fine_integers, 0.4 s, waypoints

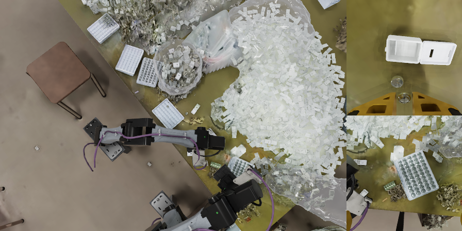R 276 -273 321, 51 1 -86, 1 -100 -1, 93. L 288 -79 29, -1 2 -100, -83 56 2, 10. Camera 136 -95 1357, 13 14 -98, 73 -69 0
27624,-27251,32077,-30197,-76,-8282,9300,28758,-7934,2858,-14801,27704,313,963

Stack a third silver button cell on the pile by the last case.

27610,-27238,32083,-30194,-78,-8282,9300,28986,-8757,3976,-14527,27754,-76,484
